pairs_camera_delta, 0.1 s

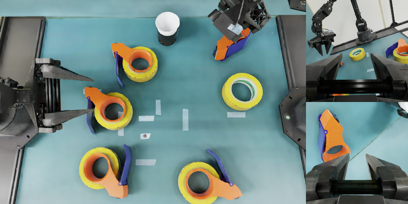R 221 -250 619, -9 -3 100, -74 -66 -9, 30. L -142 -14 443, 100 0 -5, 0 100 7, 55. Camera 679, -4 -28 -96

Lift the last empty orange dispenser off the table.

R: position x=+7 y=-10 z=+12 rotation rx=-5.1 ry=+5.7 rz=-8.1 grip=+1 | L: position x=+4 y=+3 z=+4 rotation rx=-0.1 ry=-0.7 rz=+0.5 grip=+1
